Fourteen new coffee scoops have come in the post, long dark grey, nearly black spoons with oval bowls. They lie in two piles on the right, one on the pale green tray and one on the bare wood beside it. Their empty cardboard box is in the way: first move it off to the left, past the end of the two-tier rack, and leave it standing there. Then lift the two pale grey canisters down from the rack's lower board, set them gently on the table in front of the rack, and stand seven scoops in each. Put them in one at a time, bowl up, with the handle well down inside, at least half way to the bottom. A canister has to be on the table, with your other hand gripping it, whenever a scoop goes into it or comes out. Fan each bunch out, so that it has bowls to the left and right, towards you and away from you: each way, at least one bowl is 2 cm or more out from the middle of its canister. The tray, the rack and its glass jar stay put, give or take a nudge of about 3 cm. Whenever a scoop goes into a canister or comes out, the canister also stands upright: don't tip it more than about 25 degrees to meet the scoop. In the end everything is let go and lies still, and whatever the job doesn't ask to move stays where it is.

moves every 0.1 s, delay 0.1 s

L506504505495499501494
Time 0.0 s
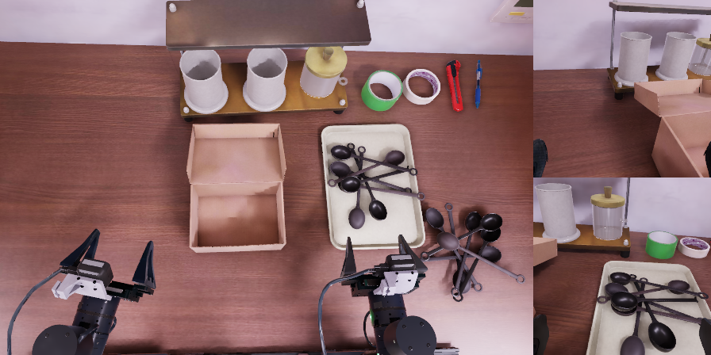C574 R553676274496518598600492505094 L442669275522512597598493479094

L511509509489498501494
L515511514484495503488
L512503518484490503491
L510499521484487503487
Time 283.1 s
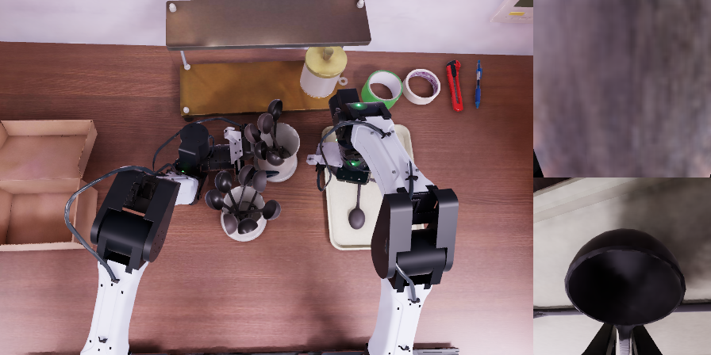C574 R560713315532594487527504596012 L512705326599506508508501400084

R499461505504500501490
R499458506505500501490
R499464506506500501490
R499470509507500501490
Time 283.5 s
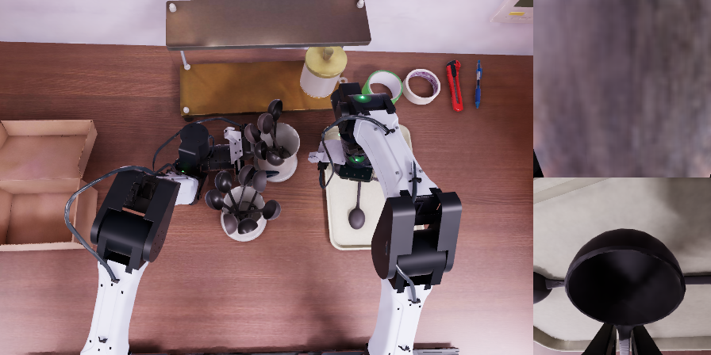C574 R561708314532593484527507596012 L512705326599506508508501400084

R499476508507500501490
R499480506506500501490
R499480505505500501490
R499480505505500501490
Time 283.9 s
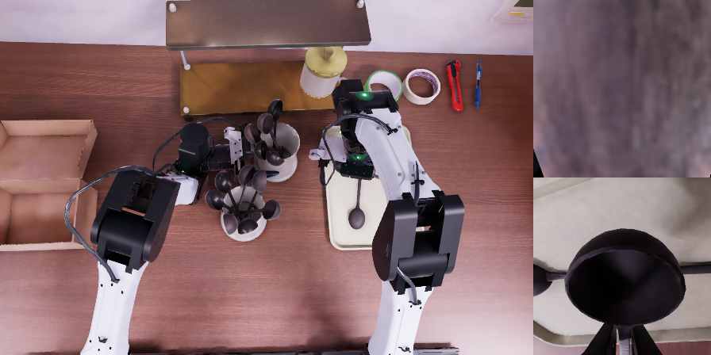C574 R560706314532594486527505596012 L512705326599506508508501400084

R499482505505500501490
R499488504504500501490
R499496502
hold
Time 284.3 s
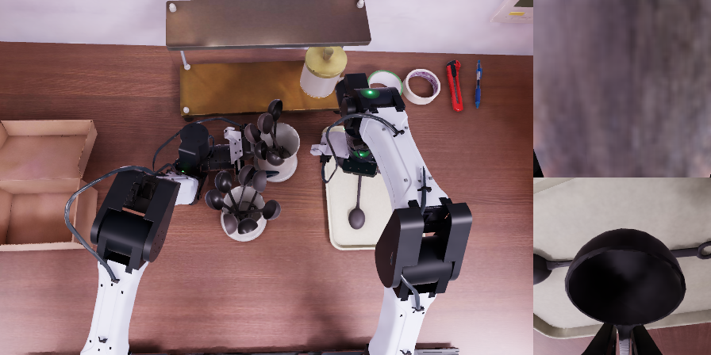C574 R560701316532594490527501596012 L512705326599506508508501400084

R500502500
R500502500
R500502500
R500502500
R500502500
R500502500
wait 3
R496494501502502504490
R491486503505503509490
R485475505509504515490
R481464506513505519490
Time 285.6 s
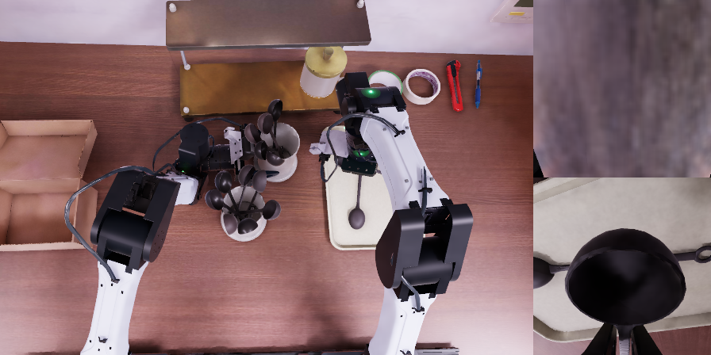C574 R558700316526596492528501596012 L512705326599506508508501400084

R480457507515506521490
R478458506515506523490
R476463504512505524490
R475466503510504525490
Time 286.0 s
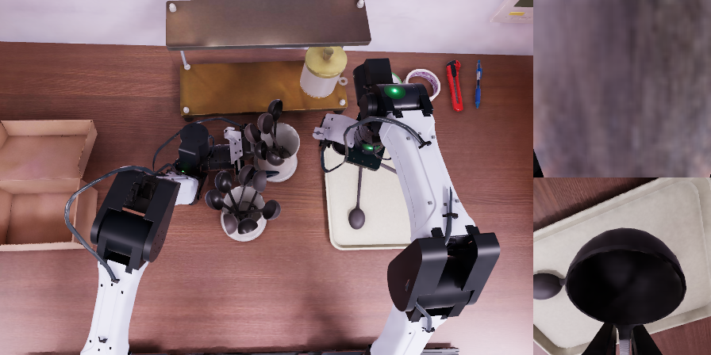C574 R553687319508599507532491594012 L512705326599506508508501400084

R474467503509503525490
R473465504510503526490
R472462505510502527490
R471461505510501527490
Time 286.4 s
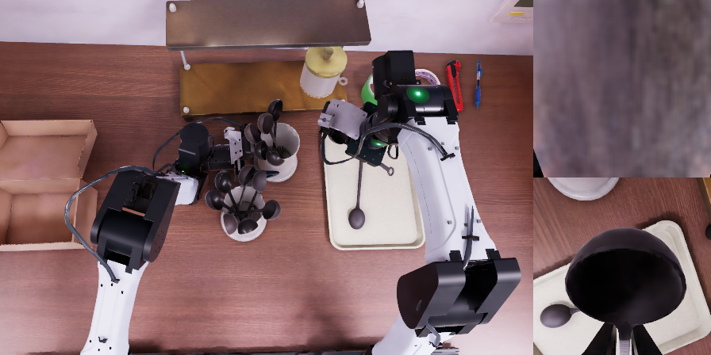C574 R546678321485597518537489592012 L512705326599506508508501400084

R470462505508500528490
R470463505507499528490
R470463505506497529490
R469462505506496529490
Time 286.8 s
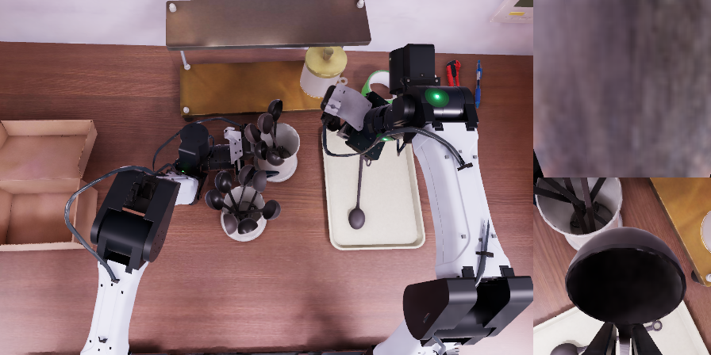C574 R538669324462589526540491591012 L512705326599506508508501400084

R468463505505495530490
R468465504504494530490
R469468504502493530490
R469472504500493529490
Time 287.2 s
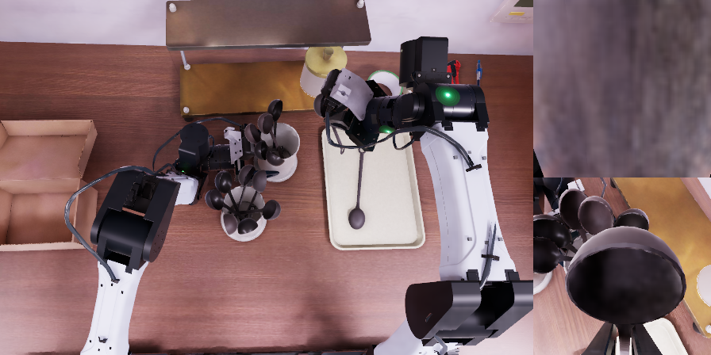C574 R530659326439574529537495593012 L512705326599506508508501400084

R469478505498491529490
R470486505496490529490
R471491506494489529490
R471490504494489528490
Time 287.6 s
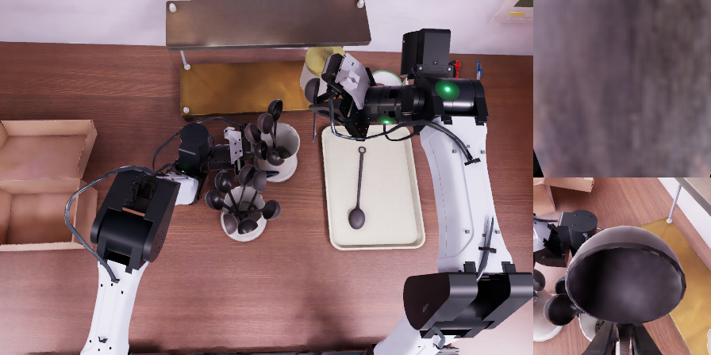C574 R521652328420554525530500595012 L512705326599506508508501400084

R478505503493491524490
R485520501492494520490
R491538498488496516490
R496550496484498513490
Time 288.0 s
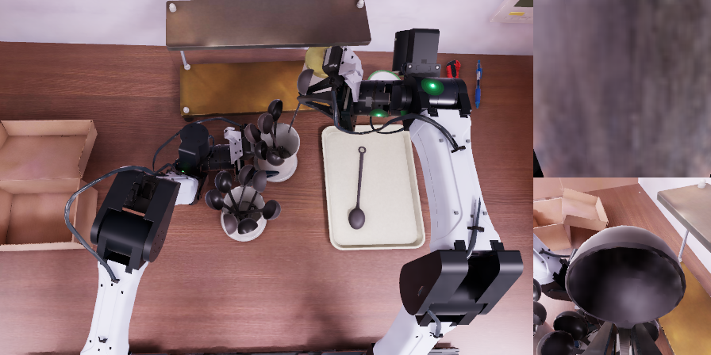C574 R516652331409536520522504597012 L512705326599506508508501400084

R498553496484499511490
R499552496485499509490
R500539495487499507490
R501536496488500507490
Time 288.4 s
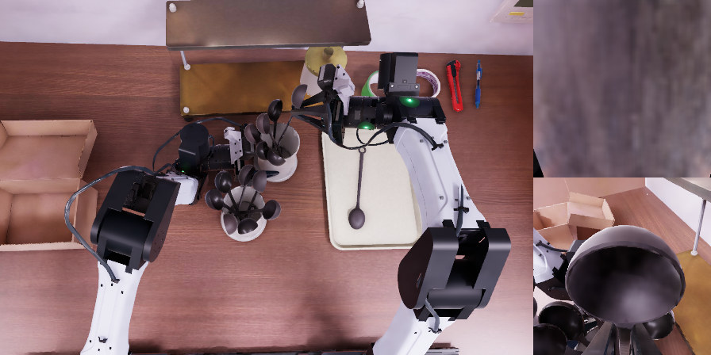C574 R515666332406529516521514597012 L512705326599506508508501400084

R499534496489500507490
R499536494488499507490
R499534493487499506490
R498531493488499506490
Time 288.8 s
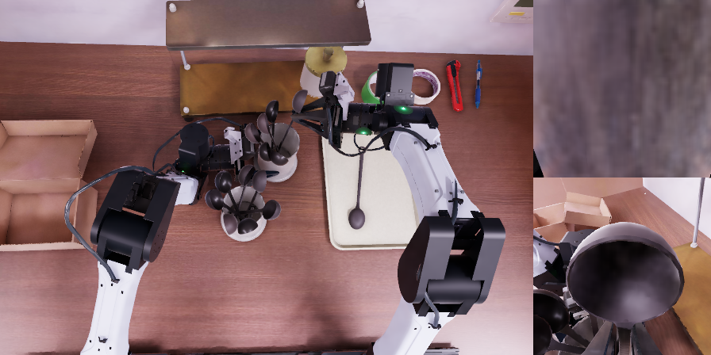C574 R516671333405526517522515596012 L512705326599506508508501400084

R498527493489499506490
R498525493489499505490
R499524493490499504490
R499524493491499504490
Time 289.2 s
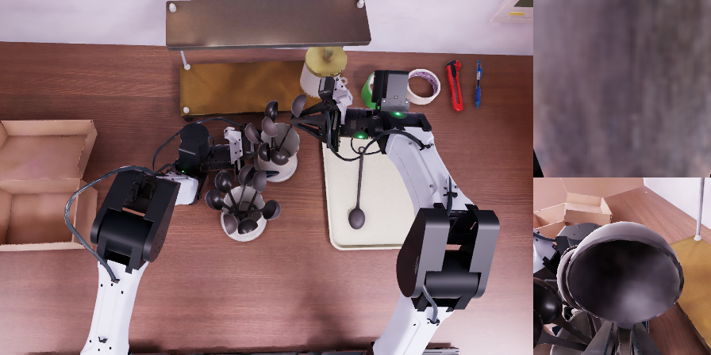C574 R516676333404524516521519596012 L512705326599506508508501400084

R499524493491499504490
R499524493491499504490
R499521493491499504490
R499518493492499503490
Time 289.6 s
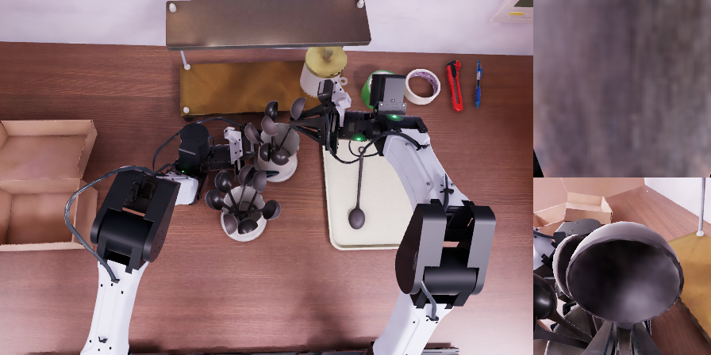C574 R516679333404523516521522595012 L512705326599506508508501400084

R499515493493499503490
R499515493494499503490
R499515493494499503490
R499514493493499503490
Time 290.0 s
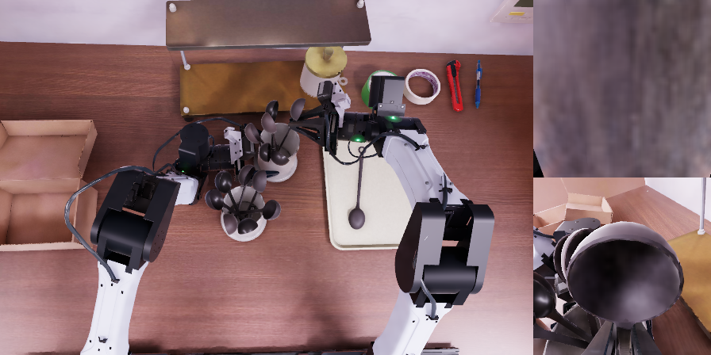C574 R516680332404523515521523595012 L512705326599506508508501400084

R499511495494499502490
R500507497496499501490
R500503498
hold
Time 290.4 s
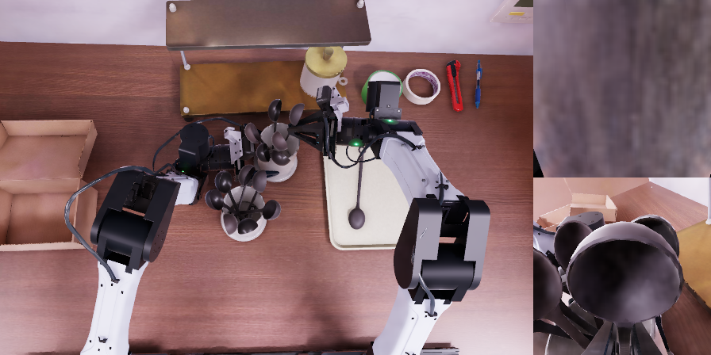C574 R515683331403522513519529594012 L512705326599506508508501400084

hold
hold
hold
hold
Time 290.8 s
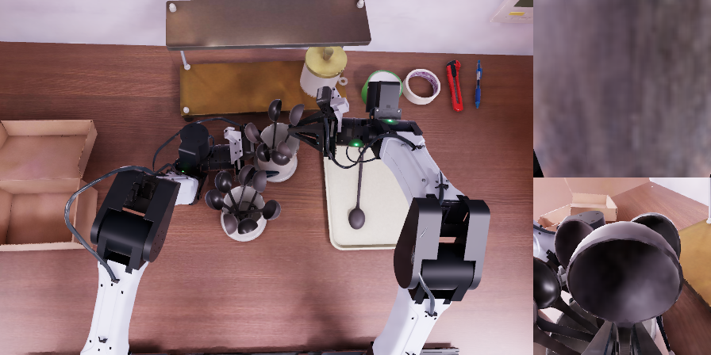C574 R515683331403522513519529594012 L512705326599506508508501400084

hold
hold
hold
hold
R500499501501500500531
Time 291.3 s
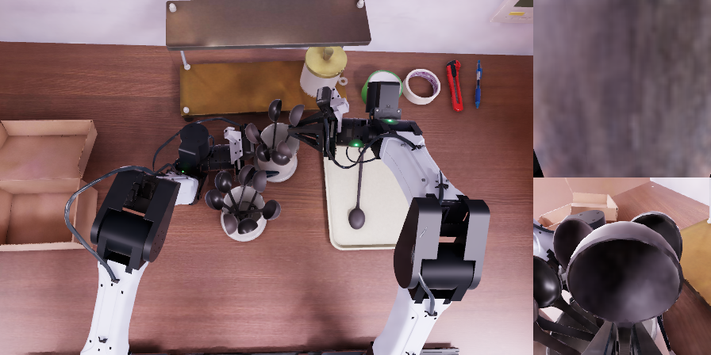C574 R515683331403522513519529594012 L512705326599506508508501400084

R500499501501500500531
R500499501501500500521
hold
hold
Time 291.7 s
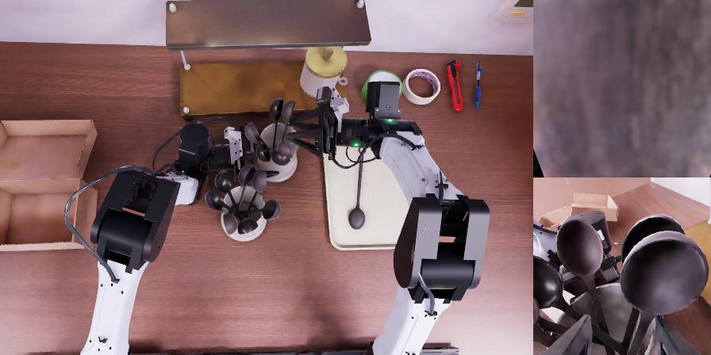C574 R515683331403521513519529594041 L512705326599506508508501400084

hold
R511497500
R522495499
R532493499
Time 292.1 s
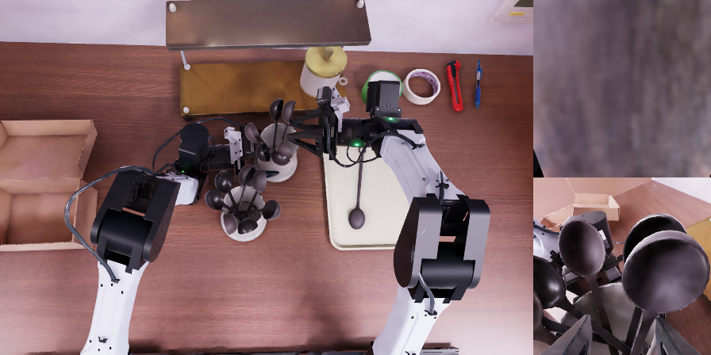C574 R516682330403522512518533593041 L512705326599506508508501400084

R538492500507501500500
R538493498508500497500
R539495496508499495500
R531503495506498488500
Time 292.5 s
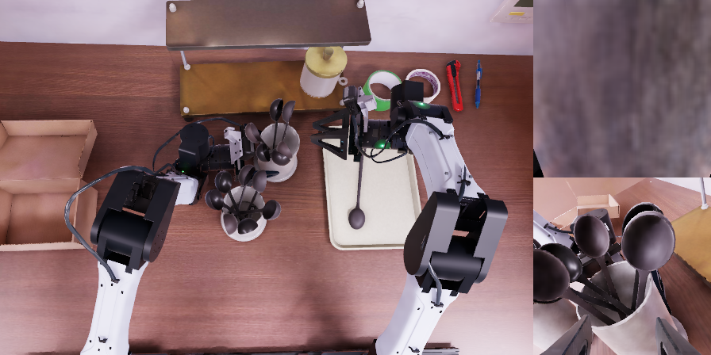C574 R528679328403522512520540589041 L512705326599506508508501400084

R523512494503498482500
R516517489496500478500
R515517486490503476500
R515513483488506475500
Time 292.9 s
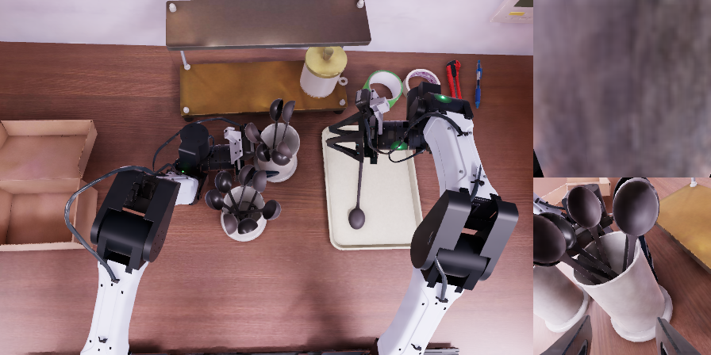C574 R536683326407536512525537589041 L512705326599506508508501400084

R516507482488509475500
R517505482488512476492
R518507481487515476492
R518510481487517477494
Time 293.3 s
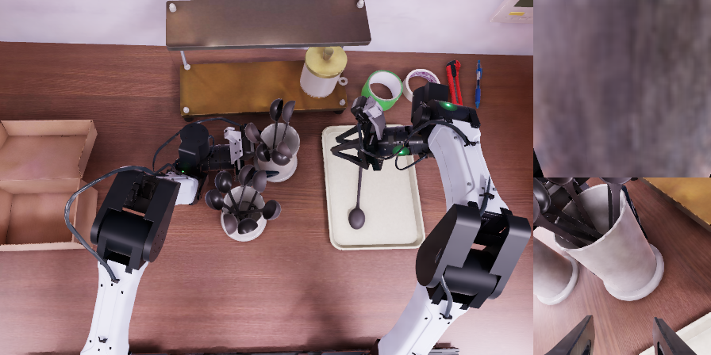C574 R541687323421559515543537582034 L512705326599506508508501400084

R517510481488519478500
R516510482489520479500
R515509481490521480500
R515509482492523481500
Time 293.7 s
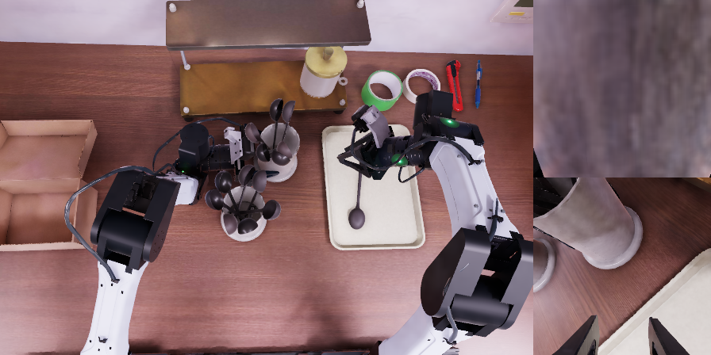C574 R545691319435573521561534572032 L512705326599506508508501400084

R516509482494524482500
R517508482495525483500
R517508482496526484500
R517508483497527486500
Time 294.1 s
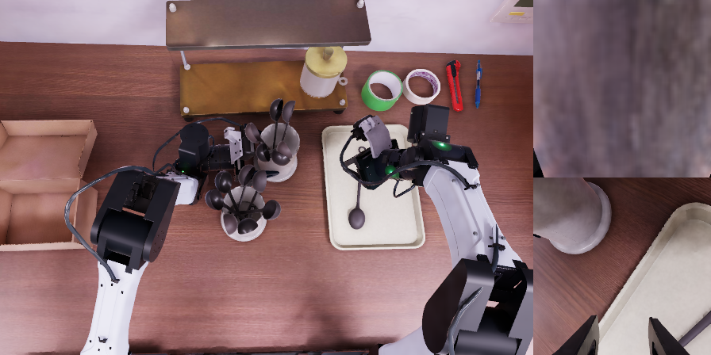C574 R549694316453583531579525556032 L512705326599506508508501400084

R517508483499528487500
R518508483500528488500
R518508482501529488500
R519508483503529489500
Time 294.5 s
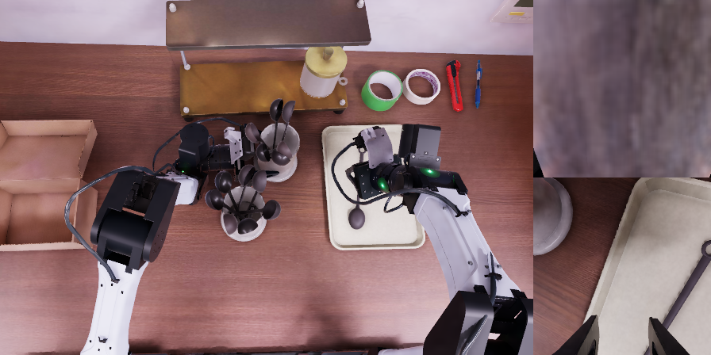C574 R552698313471587541592514535032 L512705326599506508508501400084

R519507484504529491500
R516504486502523493500
R515503487502521494500
R514502490504519494500
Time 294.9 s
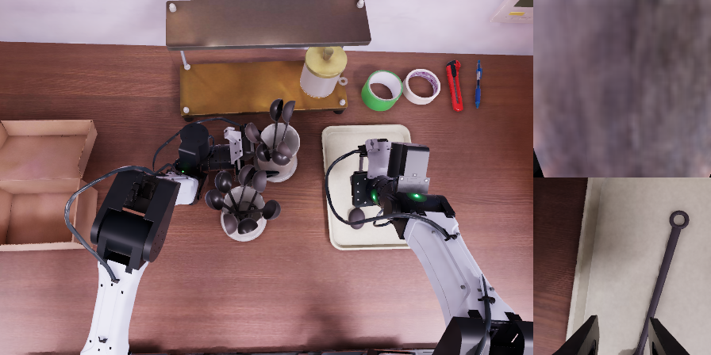C574 R555700310487586549599507514032 L512705326599506508508501400084

R513502488505518494500
R512501489504515495500
R512501489504515495500
R512501490505516495500
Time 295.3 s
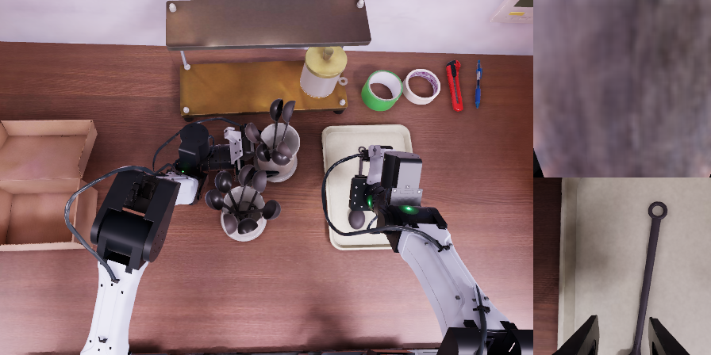C574 R557702308497584554600504500032 L512705326599506508508501400084

R511501489505516495500
R510499490503512496500
R509498492502509497500
R508496494502506497500
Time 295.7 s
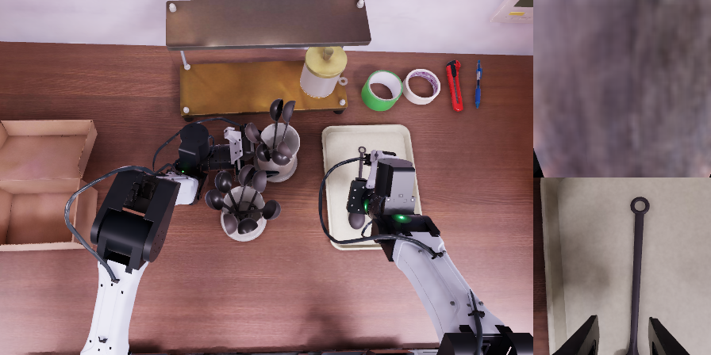C574 R558703307503583556600502491032 L512705326599506508508501400084

R506496494502505497500
R506496494502504497500
R506496494502504497500
R504497495502503498500
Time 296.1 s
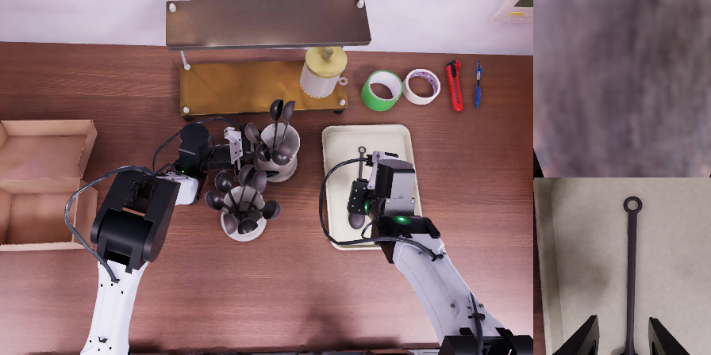C574 R560702306506582556599501488032 L512705326599506508508501400084

R502499497
R501500498
hold
hold
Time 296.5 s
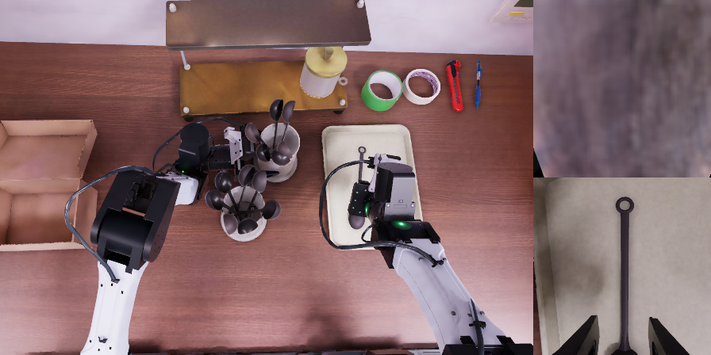C574 R560702305508582557599500486032 L512705326599506508508501400084

hold
hold
R499513500
R500524500
R500532497497499500500
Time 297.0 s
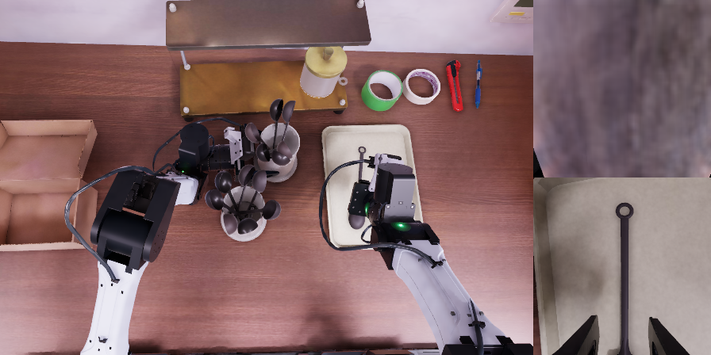C574 R560702307509580560599500486032 L512705326599506508508501400084

R500534494494499500500
R500529495495499500500
R500524497496499500500
R500523496496499500500
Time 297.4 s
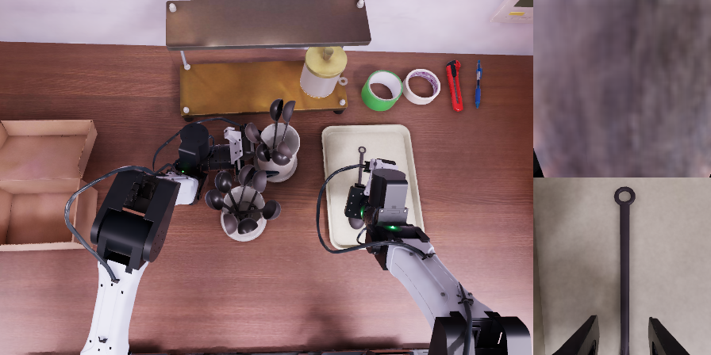C574 R560710306509580559599500486032 L512705326599506508508501400084

R500521496496499500500
R500519496496499500500
R500518496496499500500
R500518496497499500500
